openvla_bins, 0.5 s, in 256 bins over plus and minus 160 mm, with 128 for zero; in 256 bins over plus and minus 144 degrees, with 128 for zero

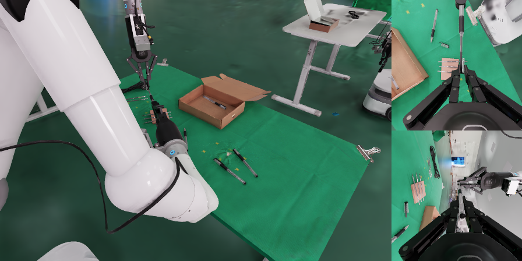R -143 -89 881, -35 -59 73, -1 -77 -64, 8. L -191 -178 980, 10 93 34, -95 20 -25, 10. Camera 663, 0 -77 -63

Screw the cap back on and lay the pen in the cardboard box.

121 114 147 128 128 128 0 128 128 128 128 128 128 0
